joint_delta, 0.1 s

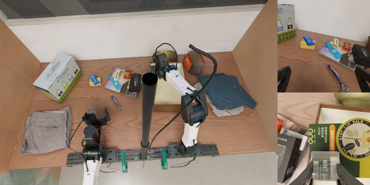R joints 16 111 90 -34 1 11, 485 -121 167, 56 12 -82, 10 -99 -8, 30. L joints -3 2 0 -7 -3 -12, 239 250 173, 99 1 -16, 4 -98 19, 94. Camera -104 18 1007, 47 -2 -88, -6 -100 -2

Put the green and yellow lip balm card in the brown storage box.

R456502492509472499498
